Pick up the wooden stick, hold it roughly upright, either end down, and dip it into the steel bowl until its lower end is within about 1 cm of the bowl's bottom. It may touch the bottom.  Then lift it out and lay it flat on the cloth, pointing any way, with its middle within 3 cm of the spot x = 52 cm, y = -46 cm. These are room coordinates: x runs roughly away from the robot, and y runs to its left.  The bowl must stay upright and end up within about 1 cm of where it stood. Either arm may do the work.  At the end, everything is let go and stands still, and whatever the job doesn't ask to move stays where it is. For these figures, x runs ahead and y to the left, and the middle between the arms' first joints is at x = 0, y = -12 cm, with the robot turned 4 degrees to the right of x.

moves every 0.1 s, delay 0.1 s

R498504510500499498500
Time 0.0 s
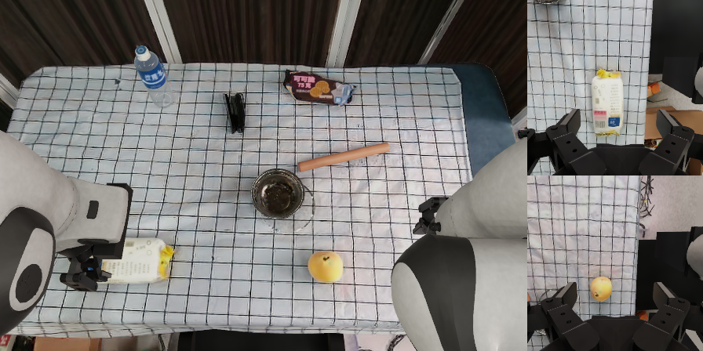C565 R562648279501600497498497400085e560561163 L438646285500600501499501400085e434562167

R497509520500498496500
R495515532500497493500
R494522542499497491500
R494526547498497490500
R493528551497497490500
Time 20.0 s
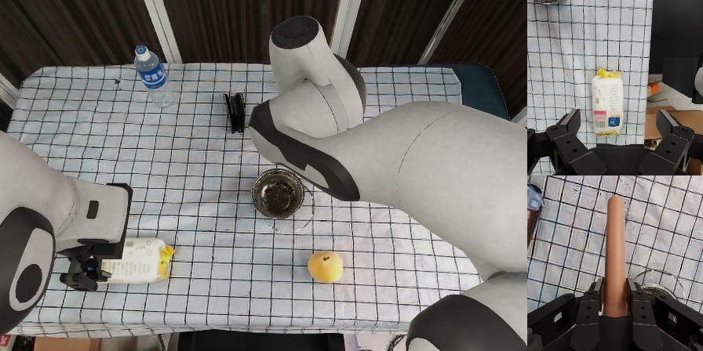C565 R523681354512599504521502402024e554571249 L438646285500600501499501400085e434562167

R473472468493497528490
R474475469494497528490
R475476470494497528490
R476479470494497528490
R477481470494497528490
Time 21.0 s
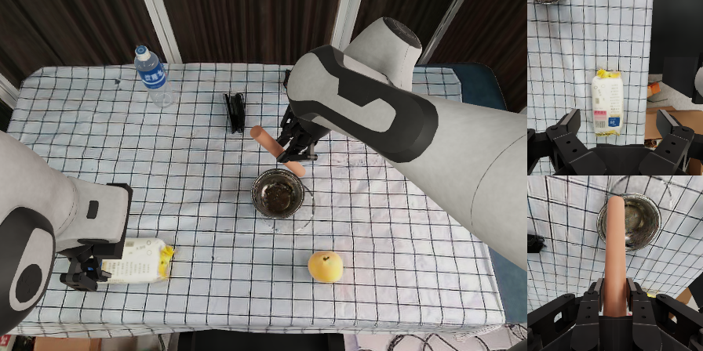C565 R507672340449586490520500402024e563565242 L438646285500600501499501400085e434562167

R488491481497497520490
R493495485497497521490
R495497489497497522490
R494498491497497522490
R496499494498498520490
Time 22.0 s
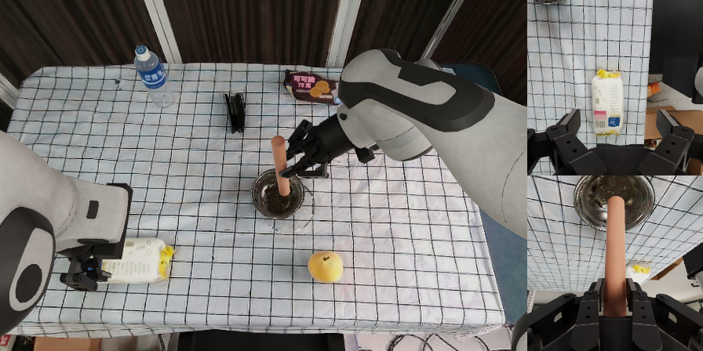C565 R508676334425564482521497402024e571569246 L438646285500600501499501400085e434562167

R490485501502498509490
R490485501502498508490
R490485501502498508490
R491486501502498508490
R491486501502499508490
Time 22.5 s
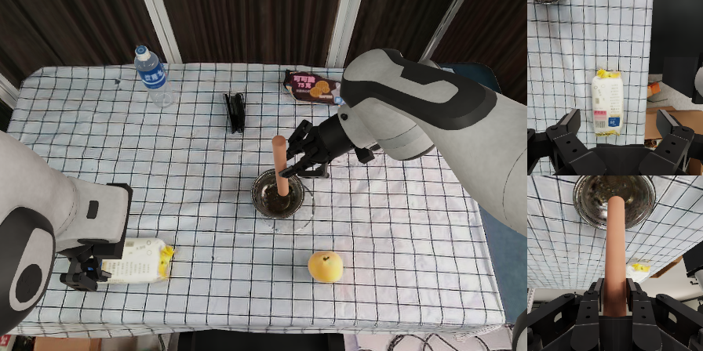C565 R508676334424562482521497402024e571569247 L438646285500600501499501400085e434562167

R491487501502499508490
R491487501502499508490
R492487500502498508490
R492487500502498507490
R492487500502498507490
R492487501502498507490
R492487501502498507490
R492487500502498507490
R492487500502498507490
R492487500502498507490
R492487500502498507490
R492487500502498507490
R493489501502499507490
R496493501501500505490
R498497500
hold
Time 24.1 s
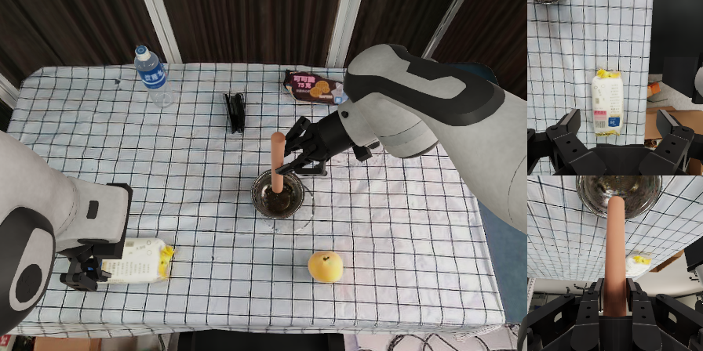C565 R506673334421559482522500402024e572569247 L438646285500600501499501400085e434562167

hold
hold
hold
hold
hold
hold
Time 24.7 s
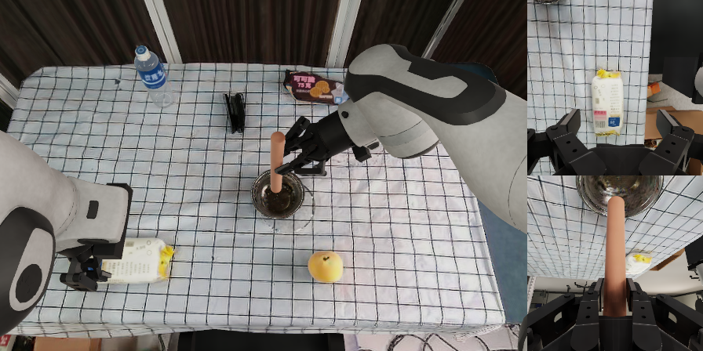C565 R506673334420558482522500402024e572570247 L438646285500600501499501400085e434562167

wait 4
R500507500
R500514500
R500522500
R501527501
R501527502
R501525502
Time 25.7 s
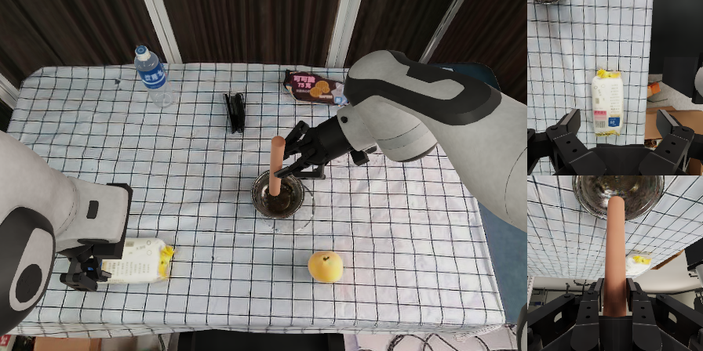C565 R506677334419556481523500403024e573571249 L438646285500600501499501400085e434562167

R502521502
R502518503502500497490
R502516503502500497490
R502514503502500497490
R502514503501500497490
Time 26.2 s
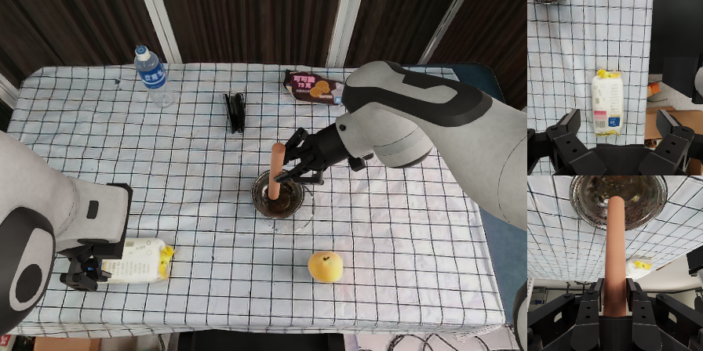C565 R505682334419555482522500403024e575574252 L438646285500600501499501400085e434562167

R502515503501500496490
R502515503501500496490
R502513503501500496490
R502510503501500496490
R502508503501500496490
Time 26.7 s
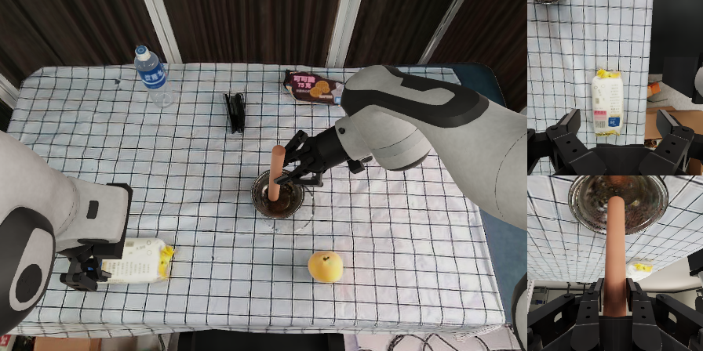C565 R505685334418555482522500402024e575575253 L438646285500600501499501400085e434562167

R502507503502499496490
R502507503502499496490
R502507503502499496490
R502507503501500496490
R502507503501500496490
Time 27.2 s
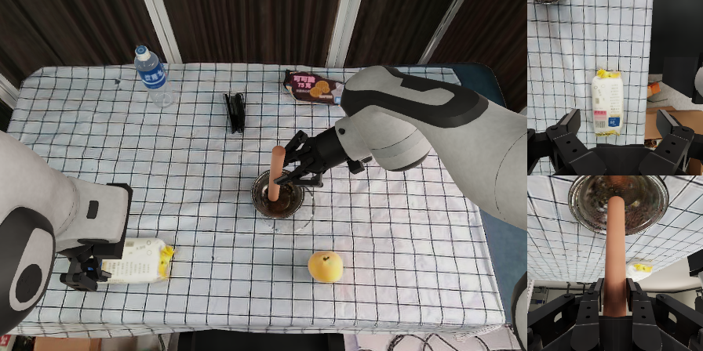C565 R505685334418555482522500402024e575575253 L438646285500600501499501400085e434562167

R501506502501500496490
R501505502501499497490
R501505502501499497490
R502505502501499497490
R502505502501500497490
R502505502501500497490
R502505502500500497490
R502505501500499497490
R502504501500499497490
R501504501
R501504501
R501504501
R502504501
R502504501
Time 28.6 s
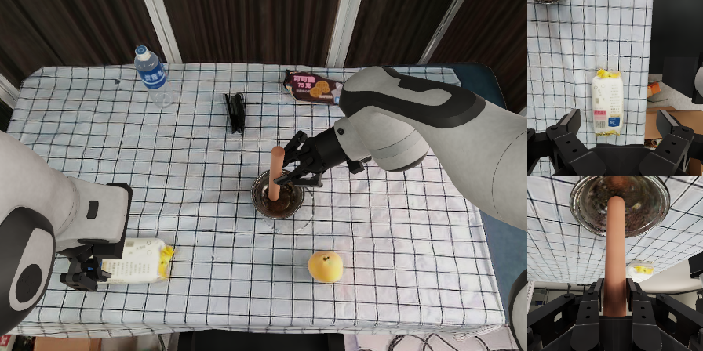C565 R505686334419556482522501402024e575576253 L438646285500600501499501400085e434562167

R502504501
R502503501
R501502501
hold
hold
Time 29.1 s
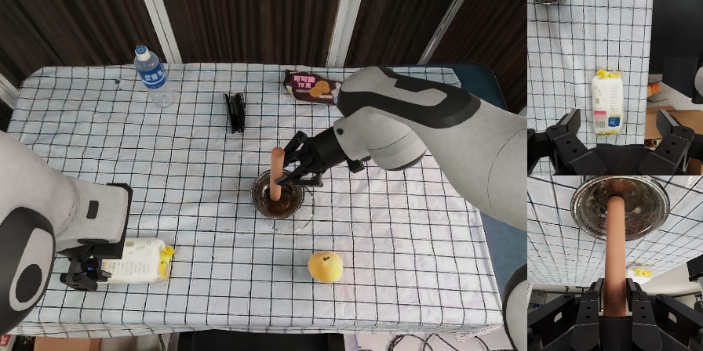C565 R506687334420557482523501403024e574576254 L438646285500600501499501400085e434562167

hold
hold
R500489500
R500479500
R500463498501501496490
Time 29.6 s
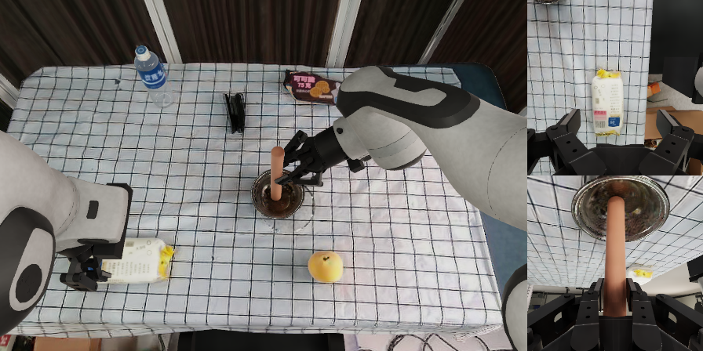C565 R506686335420558482523500403024e574575253 L438646285500600501499501400085e434562167

R501448494502502492490
R508448490504503484490
R516454485505503478490
R524470480505504473490
R530485480505505472490
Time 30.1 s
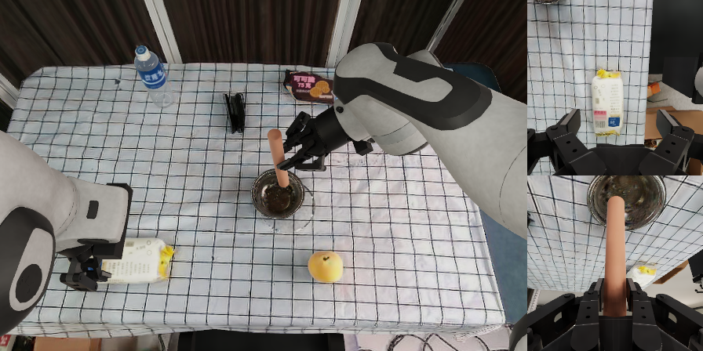C565 R508673337429569486520501402024e569568245 L438646285500600501499501400085e434562167

R534498481505506472490
R537506483505506472490
R538511486504506472490
R538514487504506473490
R538516489503506473490
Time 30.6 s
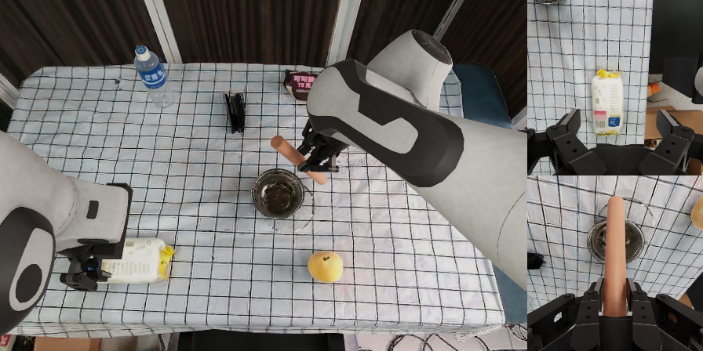C565 R519671335458590495514501401024e562560233 L438646285500600501499501400085e434562167

R539518490503506473490
R541521491503506474490
R541523492503506474490
R543526493503506474490
R543528495502506475490
